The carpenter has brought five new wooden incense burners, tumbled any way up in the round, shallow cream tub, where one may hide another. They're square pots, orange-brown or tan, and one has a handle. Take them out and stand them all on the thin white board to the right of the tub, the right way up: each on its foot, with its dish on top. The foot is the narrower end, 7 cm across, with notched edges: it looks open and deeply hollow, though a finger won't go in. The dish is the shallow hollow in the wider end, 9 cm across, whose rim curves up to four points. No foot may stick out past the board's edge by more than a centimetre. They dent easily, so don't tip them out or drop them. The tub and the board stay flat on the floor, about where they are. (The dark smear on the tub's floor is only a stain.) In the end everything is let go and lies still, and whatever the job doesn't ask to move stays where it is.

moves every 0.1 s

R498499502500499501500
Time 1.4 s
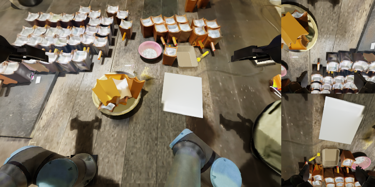C564 R590588327499588547400500498088 L409589324500589546400501497088

R493498507498497502500
R484495516496494505500
R474494525494490507500
R465494534492487509500
R454496541490484510500
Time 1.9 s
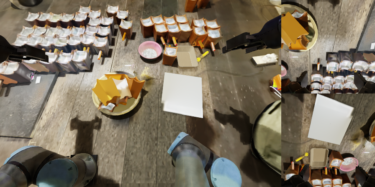C564 R582586334487591540401492487088 L409589324500589546400501497088

R442500546487482511500
R428505548485480510500
R414512549483479510500
R400520546481478508500
R388529539479478507500
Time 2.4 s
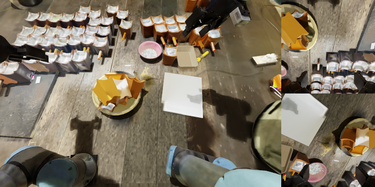C564 R549589355465593510412471463088 L409589324500589546400501497088

R376538528478477504500
R368546515478477502500
R363553500478478500500
R363559485479479498500
R369562470481480496500
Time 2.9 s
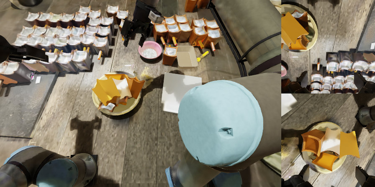C564 R490610360466588466429453448088 L409589324500589546400501497088

R379563458483481495500
R393561450485483494500
R410555448487485494500
R428547451490488494500
R448536460492491495500
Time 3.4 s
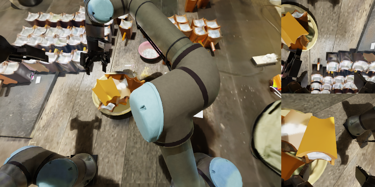C564 R442637337488579440439446442088 L409589324500589546400501497088

R469523474495495497500
R487510488498498499500
R497502497
hold
hold
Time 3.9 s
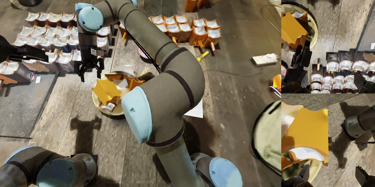C564 R437641333491577437440445442088 L409589324500589546400501497088

hold
hold
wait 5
R500505499500500500460
R500509498500500500460
R501513497500500500460
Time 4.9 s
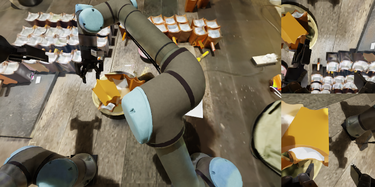C564 R436643332491577437440445442065 L409589324500589546400501497088

R501512497500500500460
R502512496500500500472
R501512496499500500481
R503511494499500500492
R504509494
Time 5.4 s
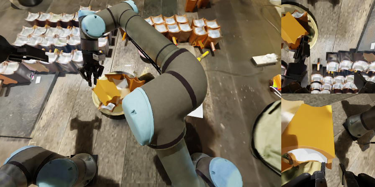C564 R437648330491577437440445442029 L409589324500589546400501497088

R507508491
R507504492
R507503492
R506502494
R504501497
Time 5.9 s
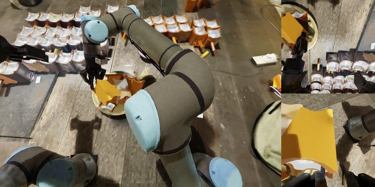C564 R440649327491577436440445442029 L409589324500589546400501497088

R502501499
R501501501500500500472
R501501501500500500472
R501501501500500500472
R501501501500500500488
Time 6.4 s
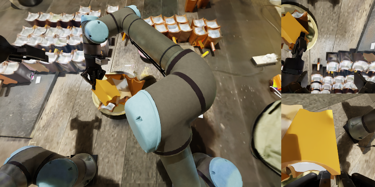C564 R440649326491577436440445442011 L409589324500589546400501497088

R501501501500500500490
R501501501500500500490
R501501500500500500490
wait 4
R498494500
R496488500
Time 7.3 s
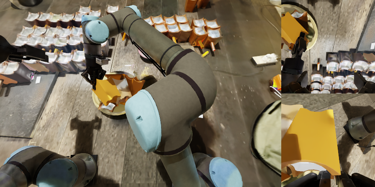C564 R440649327491577436440445442011 L409589324500589546400501497088

R493478500
R491474499
R488466499
R487462499
R496455500501500500490
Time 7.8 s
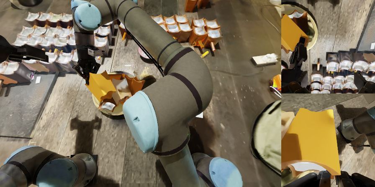C564 R436634327491577437440445442011 L409589324500589546400501497088

R506453501503500501490
R527456505508501503490
R541460509513503506490
R552465511515504507490
R552466510516504507490
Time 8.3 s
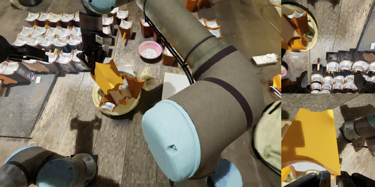C564 R451616330483585450442451436011 L409589324500589546400501497088

R551466511515503507490
R551466510516503507490
R547468510514503507490
R544471509513503506490
R534477508510502505490
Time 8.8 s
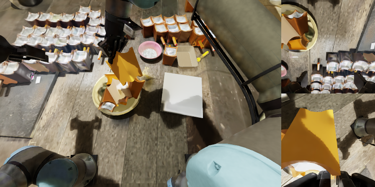C564 R472602334472591470443460428011 L409589324500589546400501497088

R528482506509501504490
R514490503505501502490
R506496501
hold
hold
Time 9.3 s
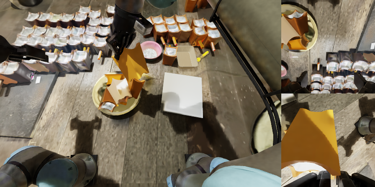C564 R477599336470592476443463427011 L409589324500589546400501497088

hold
R502503503500500501490
R511510512500500503490
R525520525501500507490
R541530538503501510490
R555538545505502513490
R569545549507503514490
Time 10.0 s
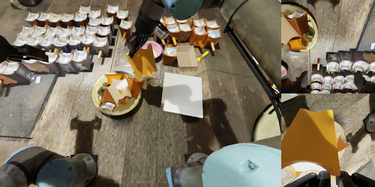C564 R493611350457588480448458426011 L409589324500589546400501497088

R581550547510504516490
R590553542514504516490
R598555534517505516490
R601554524520506514490
R601551513522508513490
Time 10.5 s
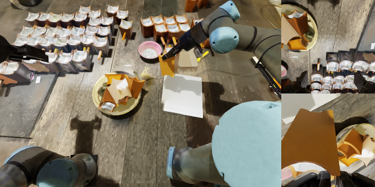C564 R535635366437577504451465420011 L409589324500589546400501497088

R597547502525508510490
R589541493525509507490
R579536487525509504490
R568529483523509502490
R556523481521508499490
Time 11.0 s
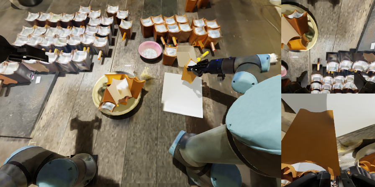C564 R571653362433563540443491419011 L409589324500589546400501497088

R543517482517508498490
R530512486513506498490
R518507492508504499490
R509502497504502499490
R503500499
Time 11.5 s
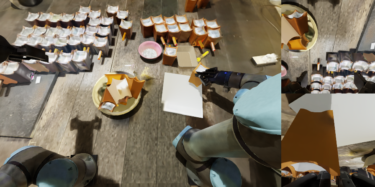C564 R582657357438557554437504423011 L409589324500589546400501497088

hold
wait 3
R500503500
R500508500
R500511500
R500512500
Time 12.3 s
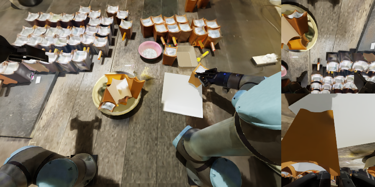C564 R582660357438557554437505423011 L409589324500589546400501497088

R500509500
R500508500
R501506500
R500506500
R500504500
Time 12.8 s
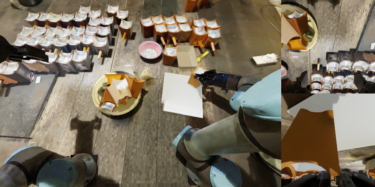C564 R582662357438557554437505423011 L409589324500589546400501497088

R500502500
R500501500500500500518
R500501500500500500518
R500501500500500500518
R500501500500500500510
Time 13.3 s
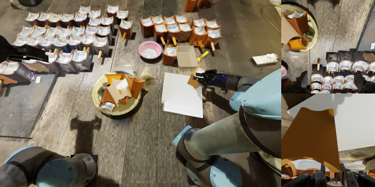C564 R582663357438557554437505423029 L409589324500589546400501497088

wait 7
R500495500
R500491500
R500484500
R500481500
R500479500
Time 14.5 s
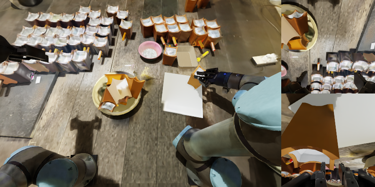C564 R582659357438557554437505423029 L409589324500589546400501497088

R500480500
R501487501
R501493501
hold
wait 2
R499499501499499501500
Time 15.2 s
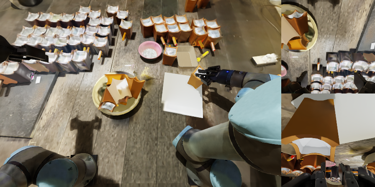C564 R582654357438557554437505423029 L409589324500589546400501497088

R497499504497499502500
R492499509494497503500
R487499514489496504500
R481499519486495505500
R474498522482494506500
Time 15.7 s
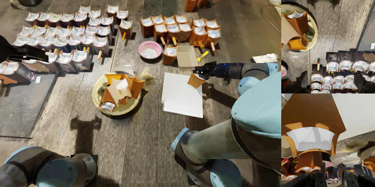C564 R577653363432560543441490420029 L409589324500589546400501497088

R467499525480493506500
R460498527476492505500
R452499527474492503500
R443499526472491501500
R435499523471490499500
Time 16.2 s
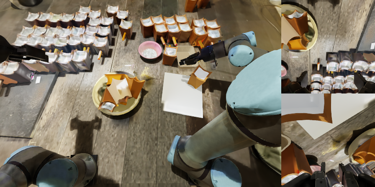C564 R556652374426566509452456424029 L409589324500589546400501497088

R427500519470490496500
R421500513470490493500
R416500506470489490500
R412500499471489488500
R410501491473489485500
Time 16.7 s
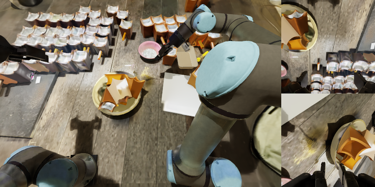C564 R524651379435570469456433441029 L409589324500589546400501497088

R410501482476489482500
R413501475478489481500
R416501468480489480500
R423502464483490480500
R430501460487490480500
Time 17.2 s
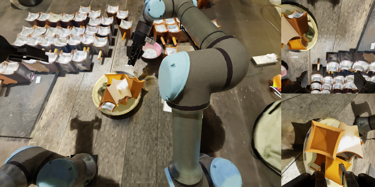C564 R485650367464569437444430456029 L409589324500589546400501497088

R438502459489490481500
R447502460491491482500
R456502464493492484500
R466502468495494487500
R475502475497495491500
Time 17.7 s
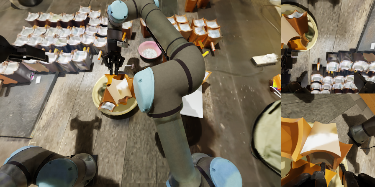C564 R461650349493565425432442456029 L409589324500589546400501497088

R486502485498497494500
R494501493500499497500
R499501499
hold
hold
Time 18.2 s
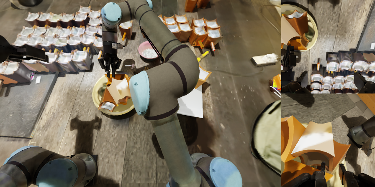C564 R458651346496565424430444455029 L409589324500589546400501497088

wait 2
R500503496
R500506493
R500508490
R499507491499499501500
R499507490
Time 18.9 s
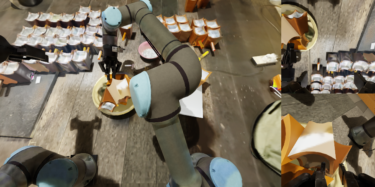C564 R458654343497565424431444455029 L409589324500589546400501497088

R499507491
R500509490
R499507491
R499508490
R499507491
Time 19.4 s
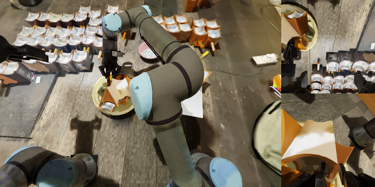C564 R458657339497564424431443455029 L409589324500589546400501497088

R500508491
R499507491
R499507491
R499505493
R500503496
